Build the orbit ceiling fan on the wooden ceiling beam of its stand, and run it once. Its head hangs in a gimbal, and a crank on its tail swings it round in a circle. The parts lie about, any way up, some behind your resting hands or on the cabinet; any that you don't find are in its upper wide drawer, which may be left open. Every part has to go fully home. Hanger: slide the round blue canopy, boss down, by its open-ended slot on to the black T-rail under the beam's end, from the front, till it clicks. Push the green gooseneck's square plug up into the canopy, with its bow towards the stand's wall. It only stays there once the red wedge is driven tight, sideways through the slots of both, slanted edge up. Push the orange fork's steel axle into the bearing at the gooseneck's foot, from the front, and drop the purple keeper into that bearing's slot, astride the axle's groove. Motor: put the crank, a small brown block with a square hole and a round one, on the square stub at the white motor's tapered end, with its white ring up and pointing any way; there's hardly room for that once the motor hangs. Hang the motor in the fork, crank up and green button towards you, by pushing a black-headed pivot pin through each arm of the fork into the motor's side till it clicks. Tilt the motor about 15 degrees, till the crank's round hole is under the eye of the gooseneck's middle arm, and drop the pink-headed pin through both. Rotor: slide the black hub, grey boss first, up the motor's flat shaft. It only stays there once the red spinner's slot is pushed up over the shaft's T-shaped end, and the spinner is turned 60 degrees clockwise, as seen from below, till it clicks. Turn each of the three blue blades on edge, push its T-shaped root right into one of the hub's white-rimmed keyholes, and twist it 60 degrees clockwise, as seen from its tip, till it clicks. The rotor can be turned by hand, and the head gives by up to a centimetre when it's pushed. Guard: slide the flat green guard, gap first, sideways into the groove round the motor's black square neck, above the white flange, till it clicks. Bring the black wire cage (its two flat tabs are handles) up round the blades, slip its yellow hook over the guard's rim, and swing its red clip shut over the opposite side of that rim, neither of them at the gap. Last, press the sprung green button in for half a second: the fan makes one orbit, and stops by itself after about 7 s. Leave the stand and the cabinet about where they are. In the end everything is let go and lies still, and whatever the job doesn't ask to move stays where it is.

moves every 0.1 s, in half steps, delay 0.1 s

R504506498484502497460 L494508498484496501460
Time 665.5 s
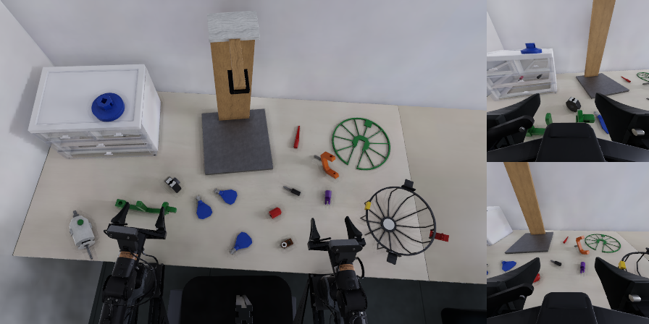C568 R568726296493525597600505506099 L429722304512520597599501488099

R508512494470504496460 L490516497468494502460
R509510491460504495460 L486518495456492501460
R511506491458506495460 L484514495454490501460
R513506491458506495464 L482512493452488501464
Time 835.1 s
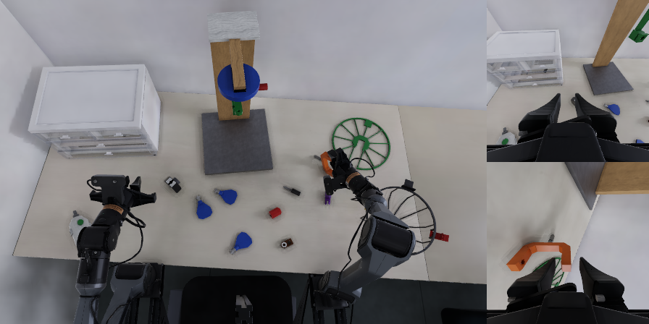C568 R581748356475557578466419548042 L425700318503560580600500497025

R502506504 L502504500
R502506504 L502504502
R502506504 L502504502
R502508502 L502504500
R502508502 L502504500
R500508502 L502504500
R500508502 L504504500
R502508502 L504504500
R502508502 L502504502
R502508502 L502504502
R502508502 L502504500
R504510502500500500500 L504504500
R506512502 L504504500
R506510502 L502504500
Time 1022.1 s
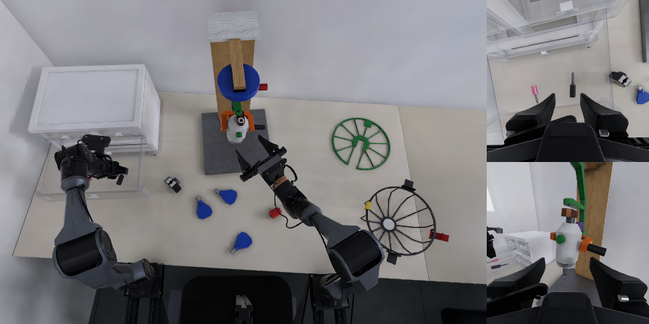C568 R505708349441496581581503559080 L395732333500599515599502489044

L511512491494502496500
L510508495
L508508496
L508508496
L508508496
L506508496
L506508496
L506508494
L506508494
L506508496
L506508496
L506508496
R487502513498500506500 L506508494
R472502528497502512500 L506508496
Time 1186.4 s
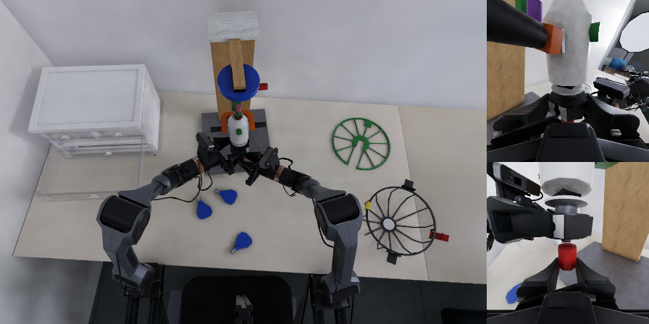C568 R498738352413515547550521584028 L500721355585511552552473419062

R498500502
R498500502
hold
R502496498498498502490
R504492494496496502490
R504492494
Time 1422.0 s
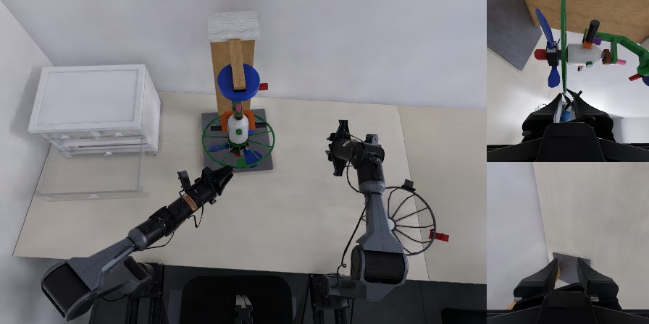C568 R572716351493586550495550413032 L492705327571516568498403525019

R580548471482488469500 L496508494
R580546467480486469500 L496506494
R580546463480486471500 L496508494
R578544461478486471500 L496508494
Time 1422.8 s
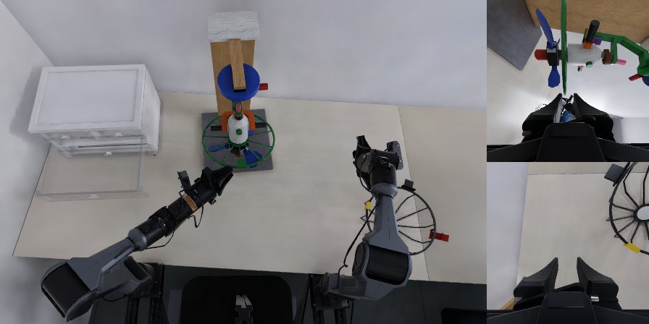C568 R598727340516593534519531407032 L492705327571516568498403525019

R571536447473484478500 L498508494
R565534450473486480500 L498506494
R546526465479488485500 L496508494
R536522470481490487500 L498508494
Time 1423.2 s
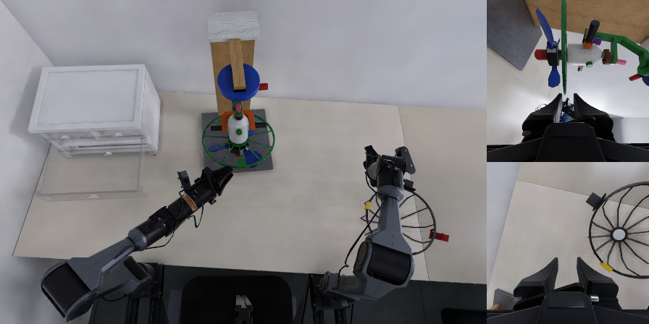C568 R609731333525594524528517406032 L492705327571516568498403525019

R532520470483490489500 L498506494
R530522470483492491500 L498508494
R526520472484492493500 L498506494
R523516479486494495500 L498506494
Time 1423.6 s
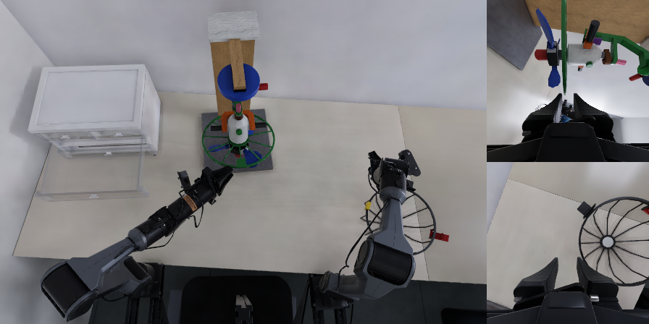C568 R615733328530593519533508406032 L492705327571516568498403525019

R519516481488494495500 L498508494
R517516481488494495500 L498506494
R515516483488494495500 L498506494
R515514483490494497500 L498506494
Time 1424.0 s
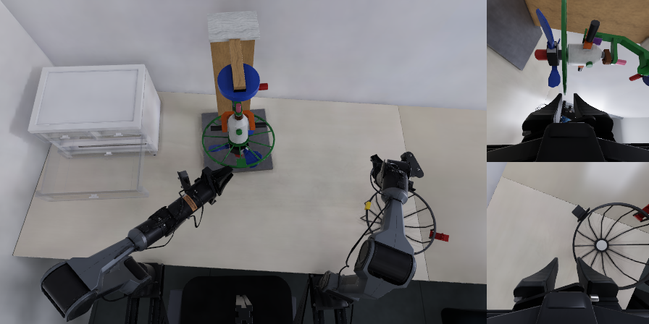C568 R617733326532593516535504406032 L492705327571516568498403525019

R513514485490496497500 L498506494
R509514489492496499500 L498506494
R506512494494496498500 L498506496
R504510496494496500500 L498506496
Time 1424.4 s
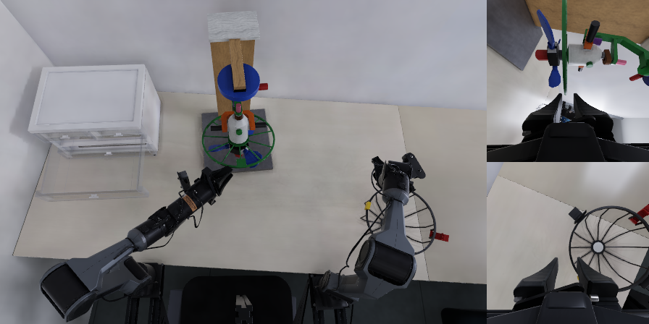C568 R619734324533593515536502407032 L492705326571517568498403526019

R504510496494498500500 L498504498
R502510498
R502510498
R502508498
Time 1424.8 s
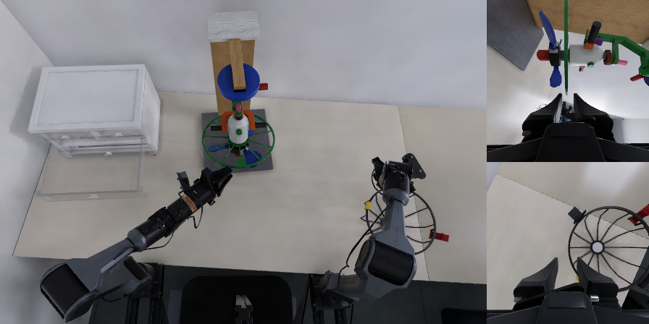C568 R619734324533593514536501407032 L492706326571518568499404526019

R502508498
R502508498
R502508498
R502508498
R502508498
R502506498
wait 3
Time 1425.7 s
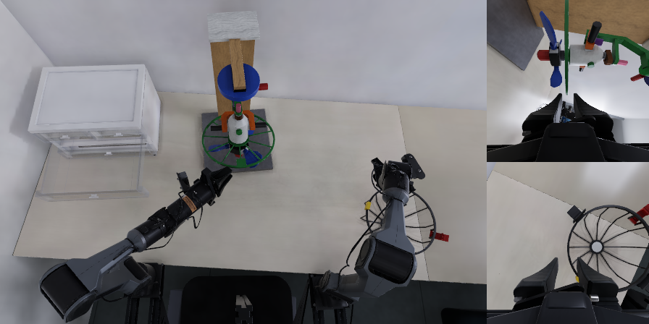C568 R619735324533594513537500407032 L492706326571518568499404526019

R508524503
R514546505
R518558507
R517556509
R513536509
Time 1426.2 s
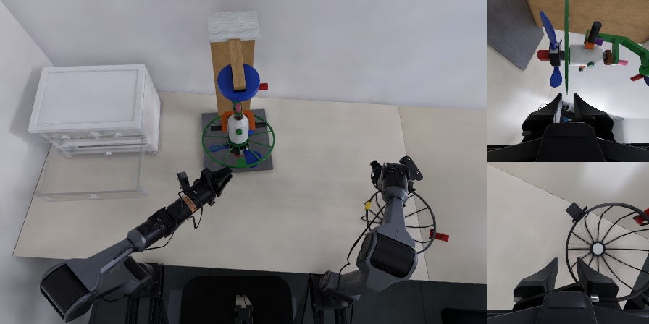C568 R621743324532594511538497407032 L492706326571518568499404526019

R511528509
R511526509
R509526509
R506518508
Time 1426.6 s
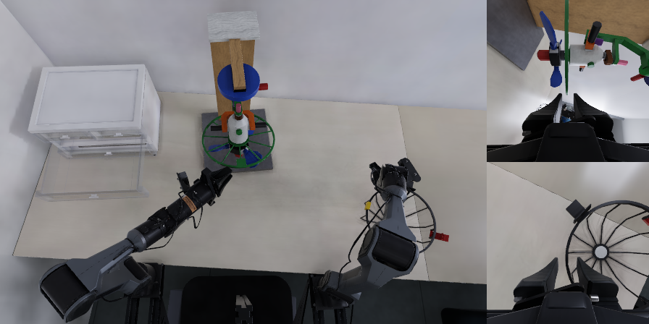C568 R623747324533594511538498407032 L492706326571518568499404526019

R504516506
R506516506
R506518506
R506518506
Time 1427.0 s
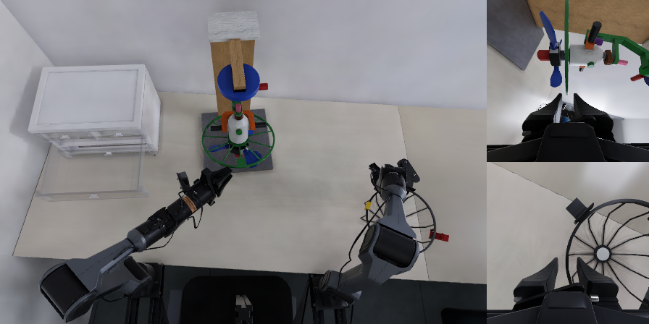C568 R624750325533594511538498407032 L492706326571518568499404526019

R504518506
R502512506
R502508504
R502502504
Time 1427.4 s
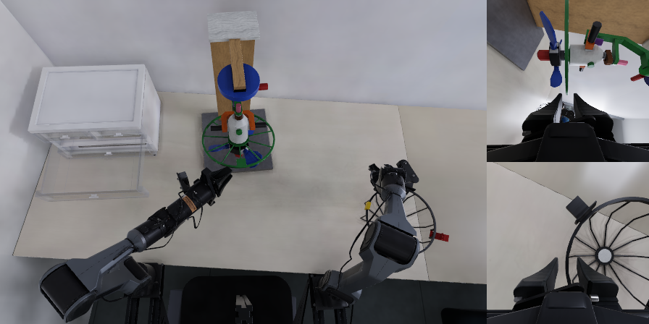C568 R624752325533594511538498407032 L492706326571518568499404526019

hold
hold
R500502504
R500502504
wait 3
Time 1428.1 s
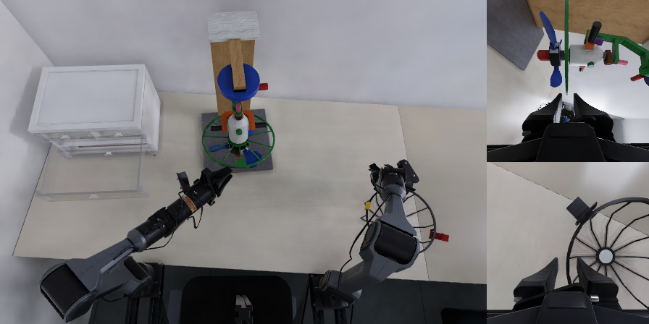C568 R625752326533594512537499407032 L492706326571518568499404526019

R500502500500498500468
R500500500500498500468
R500500500500498500484
hold
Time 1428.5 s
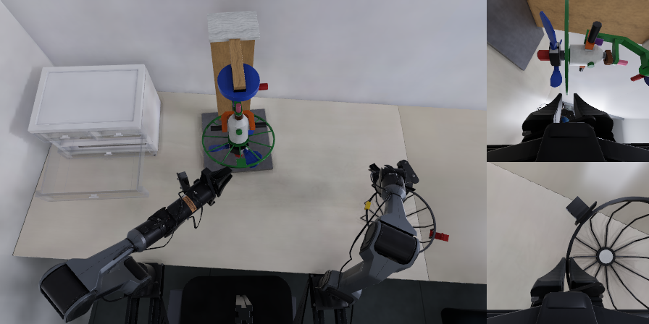C568 R625752326533594512537499407006 L492706326571518568499404526019

hold
hold
hold
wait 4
R498480500
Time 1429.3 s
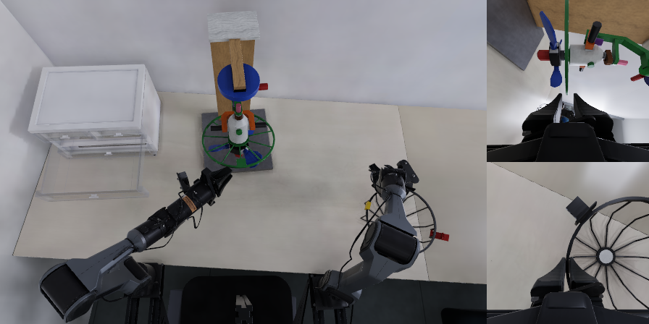C568 R625752326533594512538499407006 L492706326571518568499404526019

R498460498
R498442498
R500426500
R502442502
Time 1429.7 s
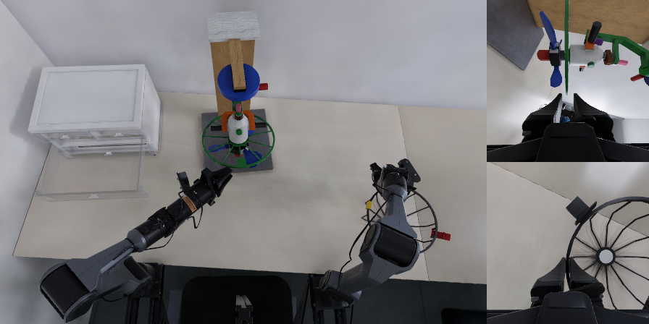C568 R624747326532594513538499408006 L492706326571518568499404526019

R502462502
R502478500
R502482502
R502482504
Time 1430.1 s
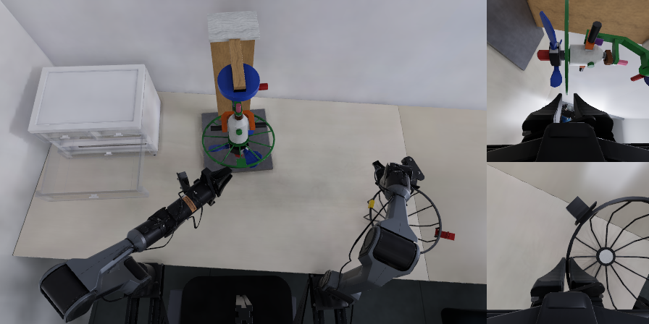C568 R624745325532594512538499408006 L492706326571518568499404526019

R502482504
R502480504
R502480504
R500484502
R500488502
R500488502
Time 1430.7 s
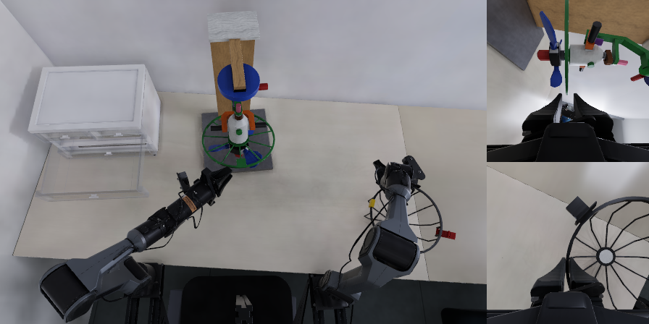C568 R625744326532594513538499408006 L492706326571518568499404526019

R500488502
R500488502
R500488502
R500488502
R500490502
R500494502
hold
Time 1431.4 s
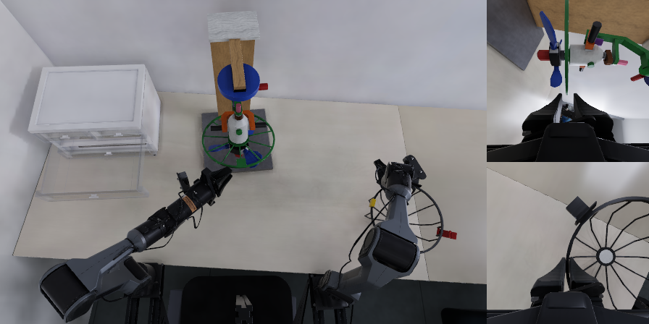C568 R625742326533594513538500407006 L492706326571518568499404526019

hold
hold
R485480519512506503496 L506492494512504507505
R470460538524510504496 L509486487525508512505
R469458542526510504496 L509486487527508512500
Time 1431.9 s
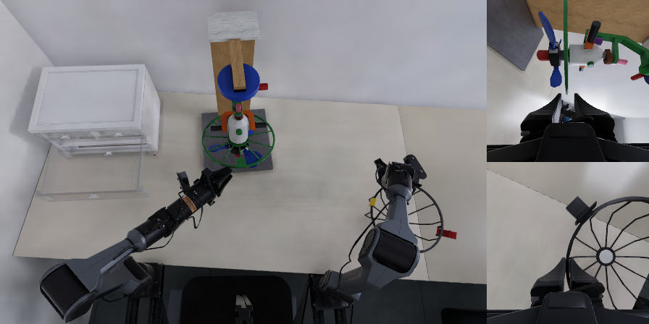C568 R623740327532593516536504407006 L492705326572517568502402522024

R463452546530512506496 L511480485531510512500
R461448551533512508496 L511478485535510514500
R465452546530510506496 L509478487531508512500
R463448546533510508496 L509478485533508514500
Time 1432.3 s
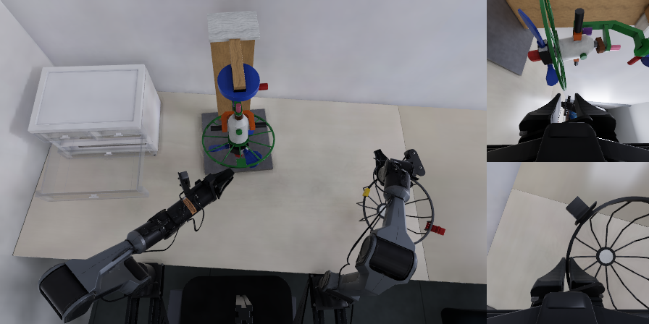C568 R617732334530591528529519406006 L493703324574512566510401506024

R459442547535510510496 L511478483535510514500
R463448544533510510496 L509480483533508512500
R461442545533510512496 L509478481533508512500
R459438543535510514496 L509478481537508514500
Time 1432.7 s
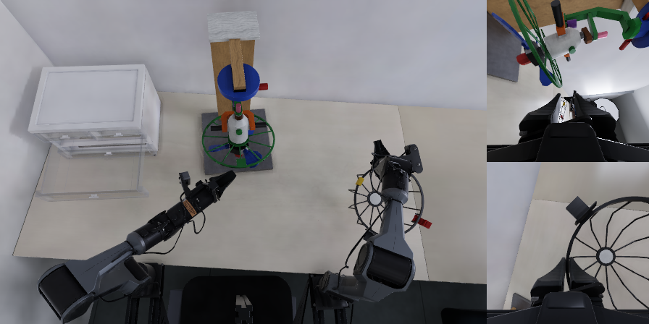C568 R612725339528588539523533408006 L494700322576507564517402491024

R460442539533508512496 L509480483533508512500
R458438537533508514496 L509478483535506512500
R454432537535508516496 L509478479535506514500
R458438535531508514496 L507478482533506512500
